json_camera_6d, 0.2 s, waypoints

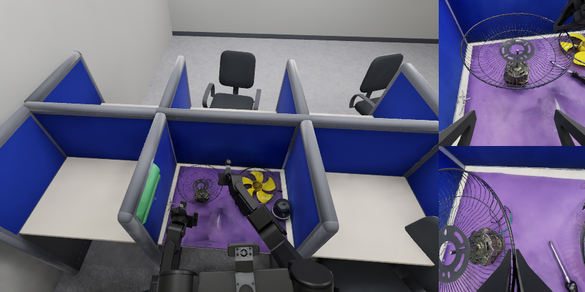R 14 191 1320, -36 13 92, 93 6 36, 4. L -157 323 1163, 20 -31 93, 97 17 -15, 86. Camera 1304, 0 -65 -76
{"right": {"position": [0.014, 0.191, 1.320], "rotation": [0.013, -0.989, 0.145, 0.932, 0.064, 0.356], "gripper": 0.004}, "left": {"position": [-0.157, 0.323, 1.163], "rotation": [0.108, -0.937, -0.332, 0.974, 0.167, -0.153], "gripper": 0.086}}

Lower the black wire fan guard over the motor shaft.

{"right": {"position": [0.019, 0.209, 1.338], "rotation": [0.020, -0.986, 0.167, 0.932, 0.079, 0.353], "gripper": 0.000}, "left": {"position": [-0.157, 0.323, 1.163], "rotation": [0.108, -0.937, -0.331, 0.974, 0.167, -0.153], "gripper": 0.086}}
